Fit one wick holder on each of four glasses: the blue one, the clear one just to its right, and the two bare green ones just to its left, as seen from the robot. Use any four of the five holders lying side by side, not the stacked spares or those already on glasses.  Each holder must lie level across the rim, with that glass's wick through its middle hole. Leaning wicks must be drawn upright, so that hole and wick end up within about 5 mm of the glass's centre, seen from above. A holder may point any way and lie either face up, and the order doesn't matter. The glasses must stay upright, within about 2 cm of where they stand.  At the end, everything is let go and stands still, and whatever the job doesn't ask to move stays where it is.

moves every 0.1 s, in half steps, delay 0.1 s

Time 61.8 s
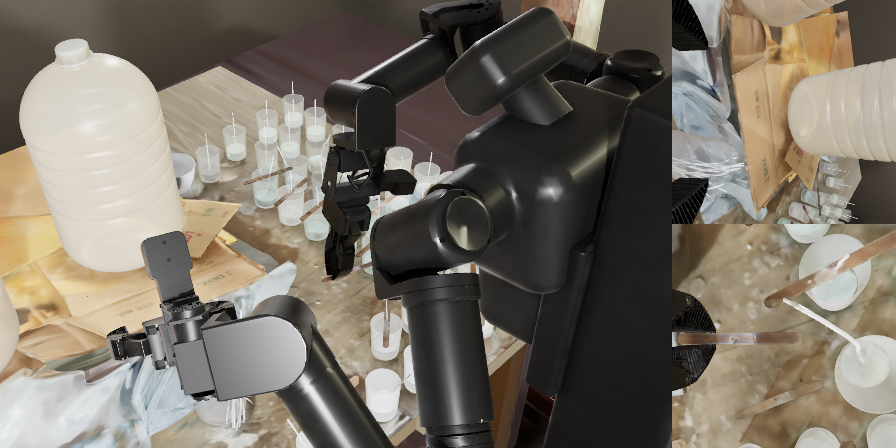C538 R497754548487599491548499412010e562659589 L439700457467557575592500539105e524700388

R518414527501480504500
R532452536501472504500
R528484523500484500500e530468516
R508494503e507476502
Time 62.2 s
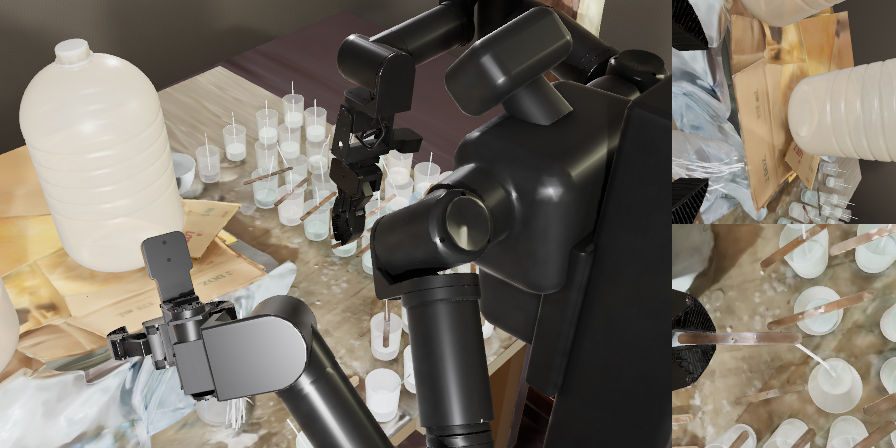C538 R502742552486598489560499420009e567650592 L439700457467557575592500539105e524700388

R501500504
hold
hold
hold
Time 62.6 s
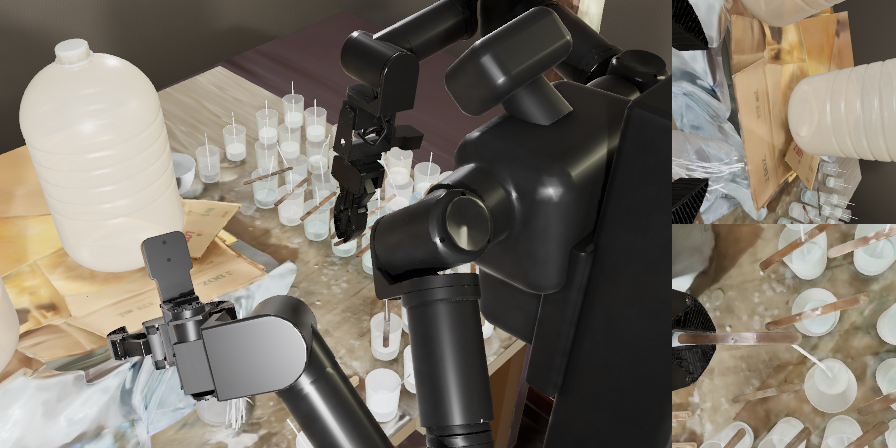C538 R502742553487599490560500420009e568647592 L439700457467557575592500539105e524700388

R498502501e499496498
R497502508503498503500e500486500
R493506517507494505500e504474499
R494508527508492506500e506462498
R496508535508490506500e511450498
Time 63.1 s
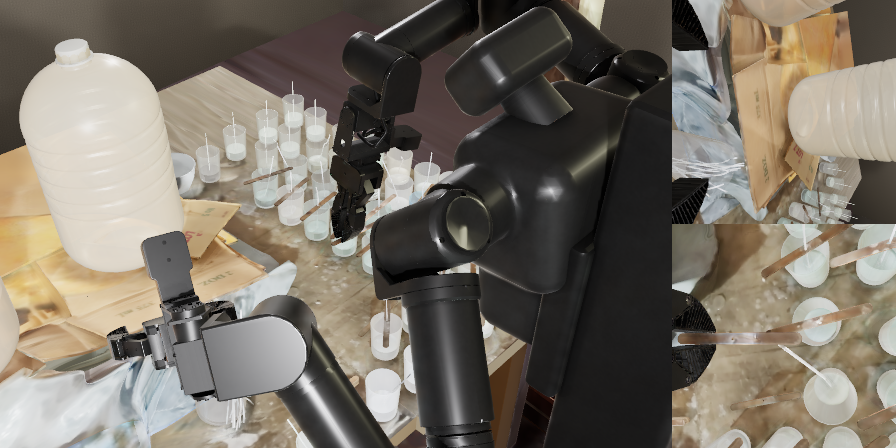C538 R500743555483598492563504422009e569643592 L439700457467557575592500539105e524700388

R503508546508486506500e516442497
R512506553508484506500e523436496
R527504559508482503500e527430492
R540500561506480500500e530428489
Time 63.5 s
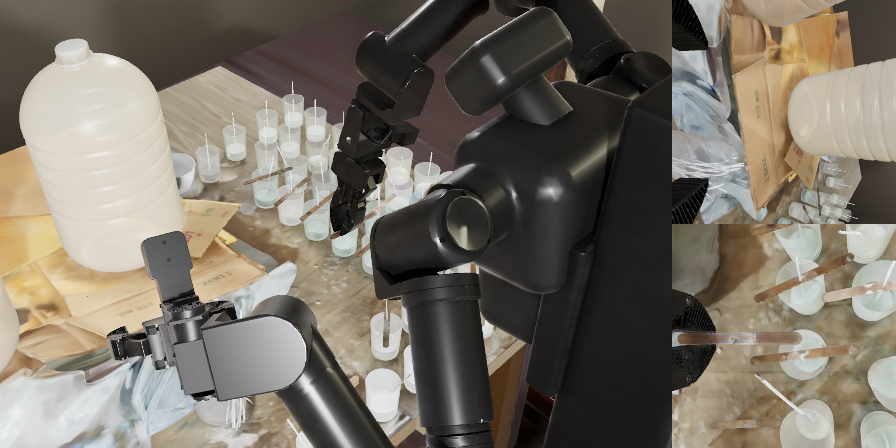C538 R501744564479598494572511431009e572631591 L439700457467557575592500539105e524700388

R553496560505480496500e536428487
R565492560503482495500e539432484
R576488553500482494500e544434483
R585484548498484491500e545438482
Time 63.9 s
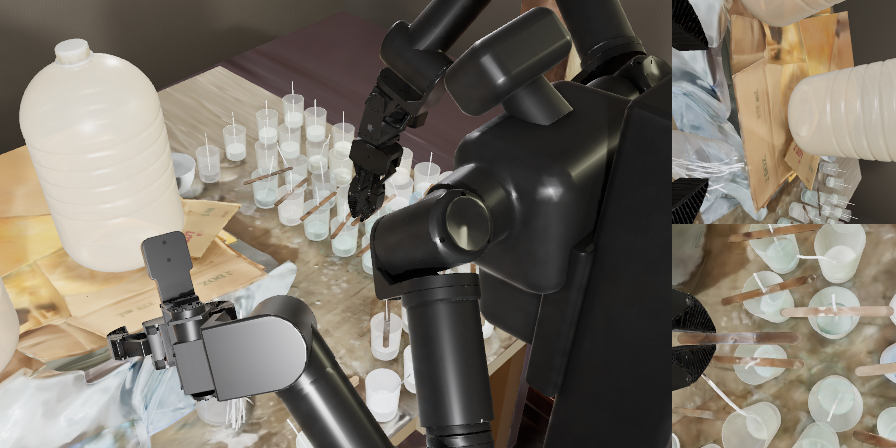C538 R513743574483598491582509443009e579618588 L439700457467557575592500539105e524700388

R585482537496486490500e542446482
R579480529496488490500e540454481
R570482519496492493500e534464484
R552486513496494495500e526472488
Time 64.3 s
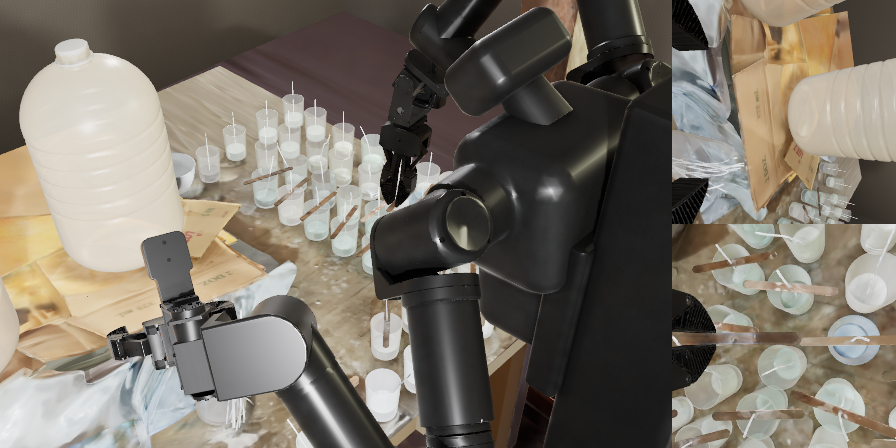C538 R528739579490599487587502451009e586609585 L439700457467557575592500539105e524700388

R535490507e518484493
R515496505e507494496
R504498499
R502500499
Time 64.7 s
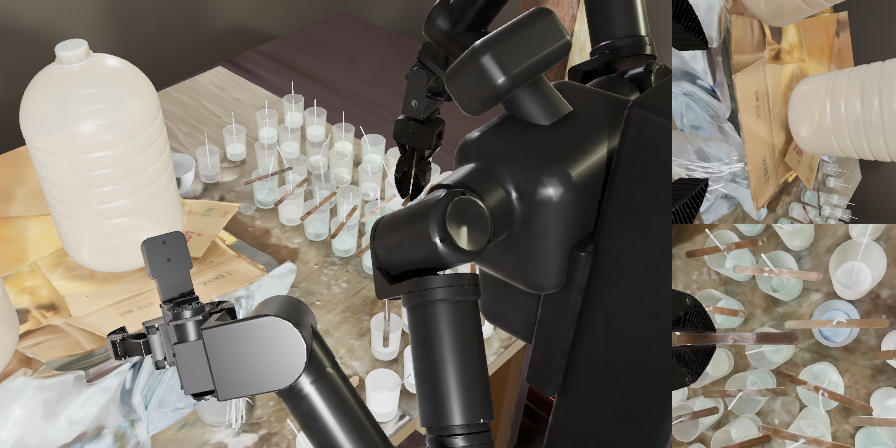C538 R532738580491599486588501452009e588607584 L439700457467557575592500539105e524700388

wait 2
R505528496
R507556496
R510544496
R506516498
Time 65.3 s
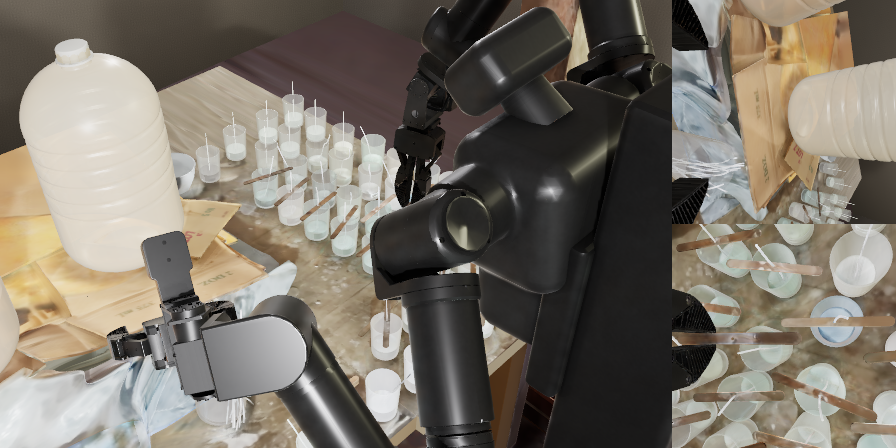C538 R533745579492599485588500452009e587609585 L439700457467557575592500539105e524700388

hold
hold
R506504495
R514508488
R514506488
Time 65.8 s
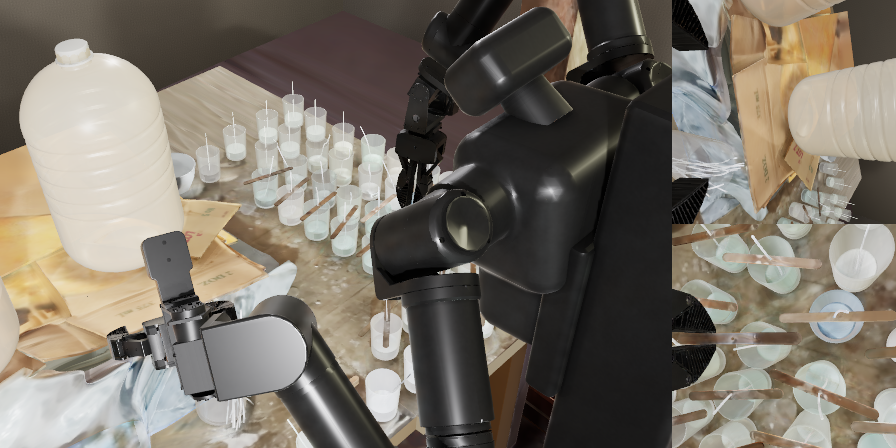C538 R534746578491599486588501453009e586610586 L439700457467557575592500539105e524700388

R507502496
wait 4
R500502500
R499504498
R499506496
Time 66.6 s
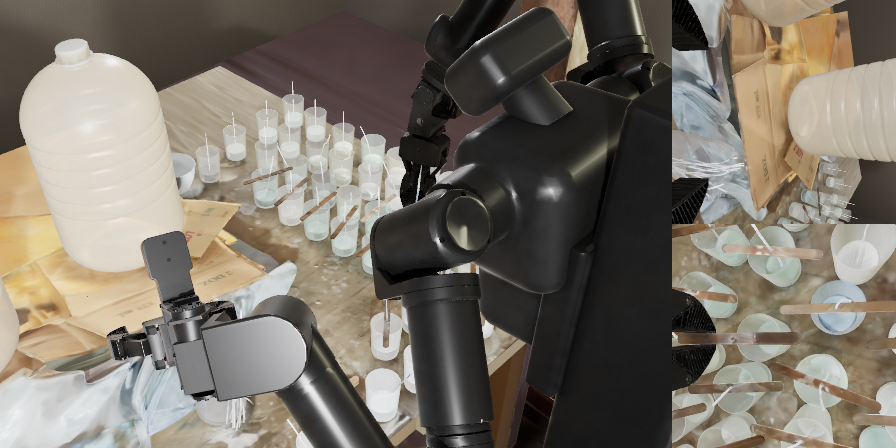C538 R535746578491599486588501452009e586610586 L439700457467557575592500539105e524700388

R499508496
R497508497
R497508500
R498504501
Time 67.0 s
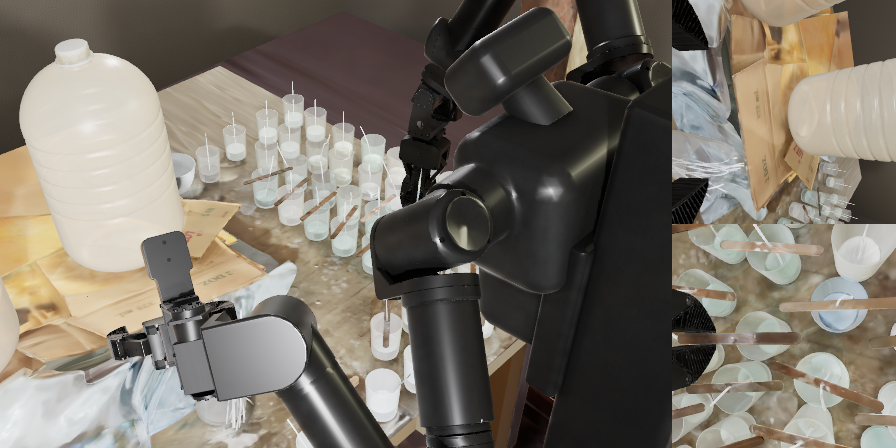C538 R535748577492599485588500452009e585611586 L439700457467557575592500539105e524700388

hold
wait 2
R498510501
R498520501
R500530503
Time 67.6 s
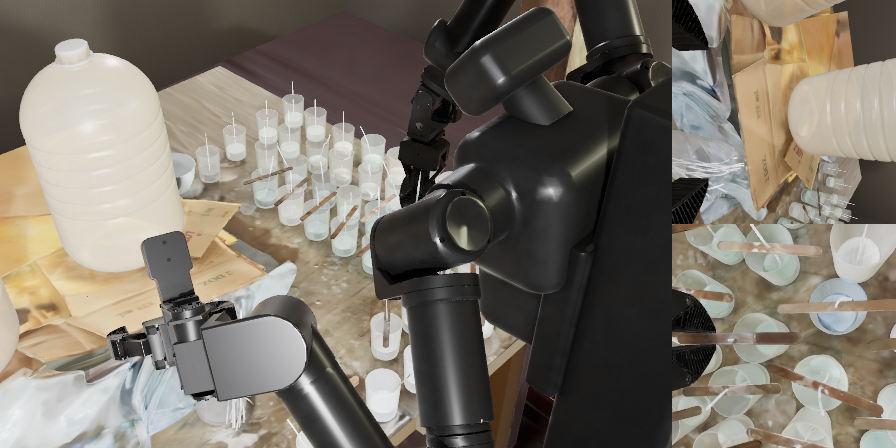C538 R535750578491599486588501452009e584613587 L439700457467557575592500539105e524700388

R501534504
R503532503
R504528502
R503524500
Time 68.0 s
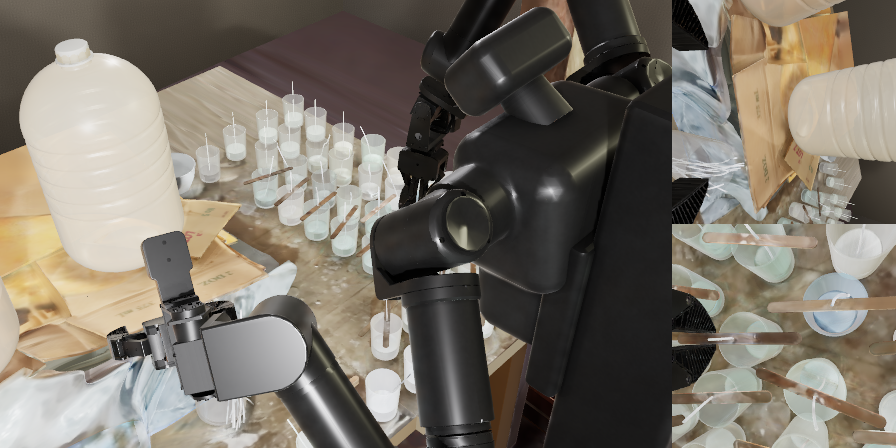C538 R535755579491599486588501452009e582617589 L439700457467557575592500539105e524700388

R503522500
R500512500
R500504500
hold
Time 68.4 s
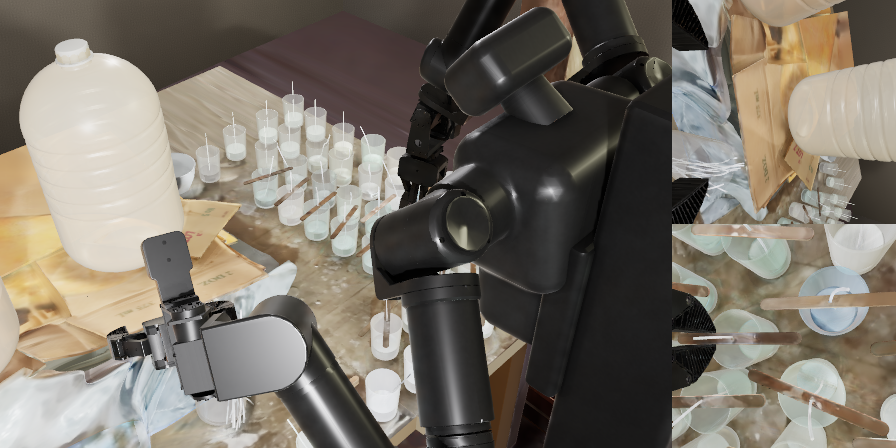C538 R535758579491599486588501452009e581619589 L439700457467557575592500539105e524700388

hold
hold
R502500499499500498509
R502500499499500498509
R500500500500500500507
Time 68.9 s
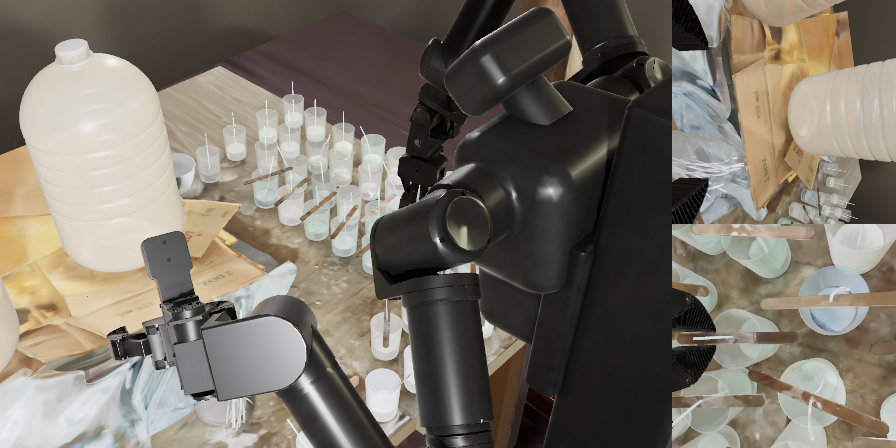C538 R535758579492599485588500452015e581619589 L439700457467557575592500539105e524700388

hold
hold
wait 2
R499454496
R498406494
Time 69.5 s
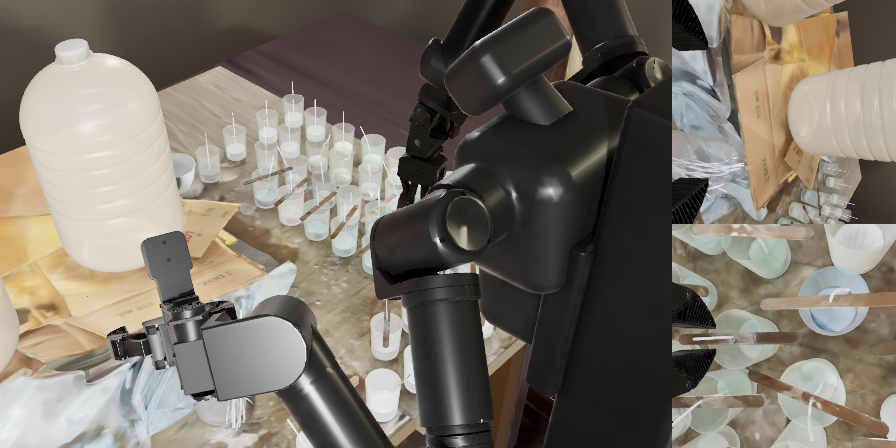C538 R536755578493599484588499452018e583615588 L439700457467557575592500539105e524700388

R485380495503500503522
R481378487503500503522
R483400486503500503517
R482424489503500503506
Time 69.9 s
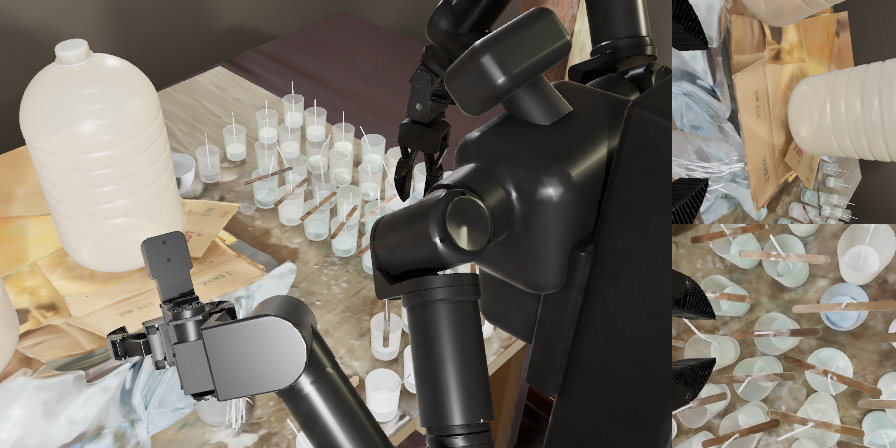C538 R534733575492599485588499452038e590603581 L439700457467557575592500539105e524700388

R492460494
R494486500
hold
hold
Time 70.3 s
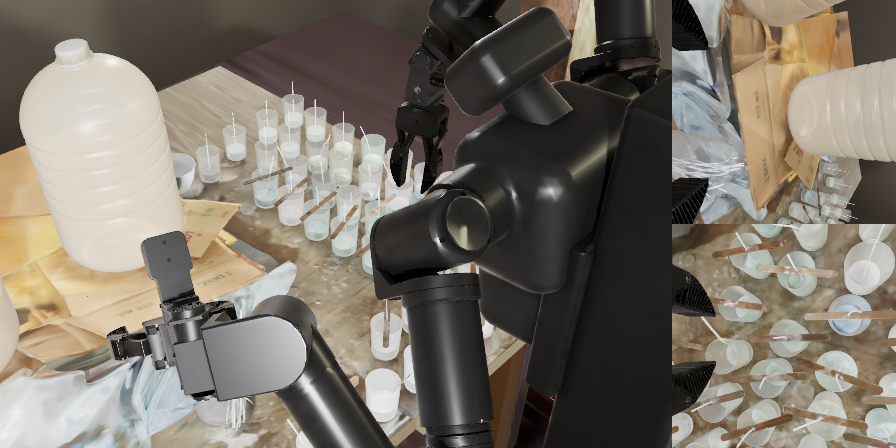C538 R533728574492599486588500452039e593599578 L439700457467557575592500539105e524700388

hold
hold
hold
hold
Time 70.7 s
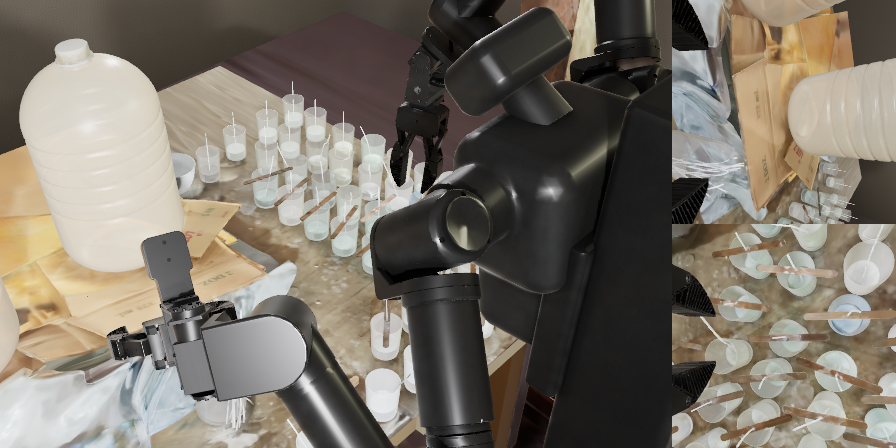C538 R533728574492599486588500452039e593599578 L439700457467557575592500539105e524700388

hold
hold
hold
hold
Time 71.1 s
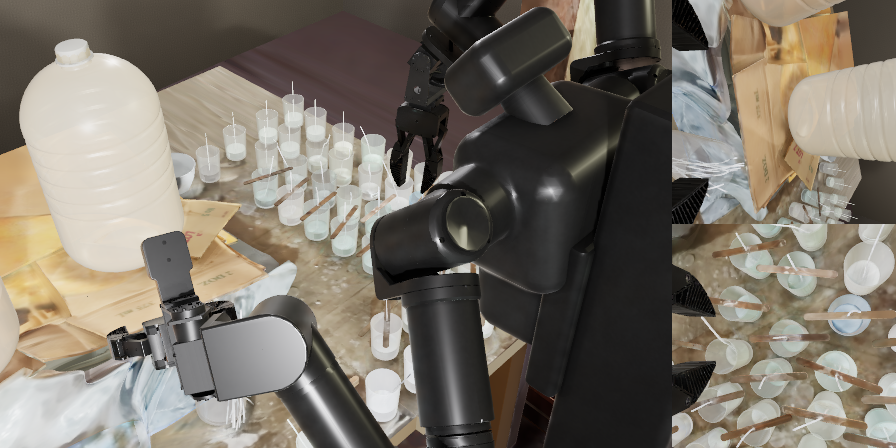C538 R533728574492599486588500452039e593599578 L439700457467557575592500539105e524700388

hold
hold
hold
hold
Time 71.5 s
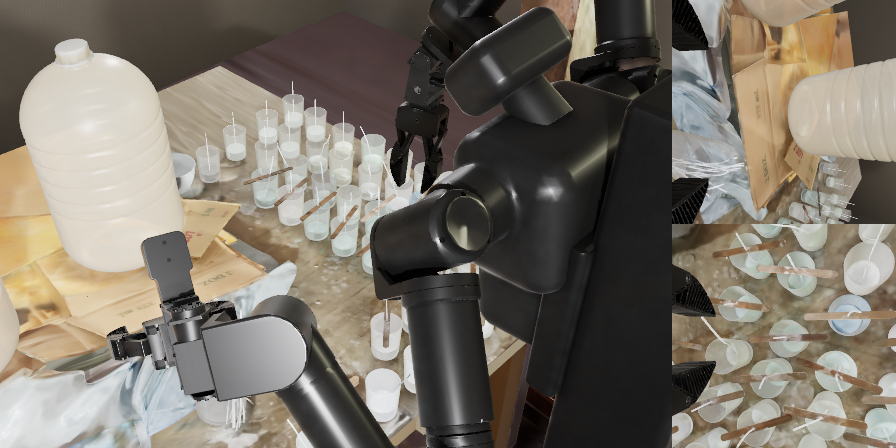C538 R533728574492599486588500452039e593599578 L439700457467557575592500539105e524700388

done
